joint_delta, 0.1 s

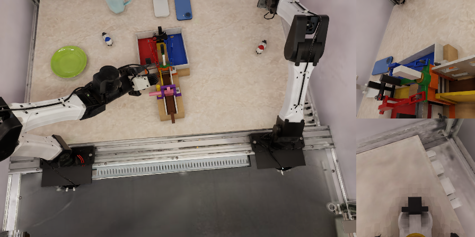R joints -4 141 109 -15 11 12, 627 -479 32, 67 -24 -70, -34 -94 0, 57. L joints -53 83 35 26 -2 46, 259 68 147, 59 -72 -37, -70 -22 -67, 37. Camera -143 -11 912, 28 -2 -96, -8 -100 0

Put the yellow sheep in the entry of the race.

R500500500500500500501 L500500500500500500501
